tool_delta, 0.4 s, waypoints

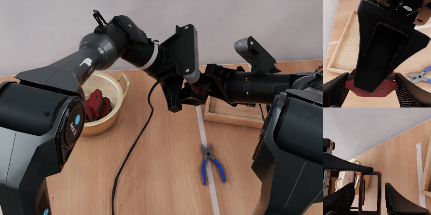R 92 574 503, -69 51 52, 64 76 11, 45. L 74 580 499, 68 72 10, 0 14 -99, 62. Camera 713, 0 79 61, 100 0 0

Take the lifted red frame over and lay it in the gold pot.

R499501487499500499502 L500500500500500500493
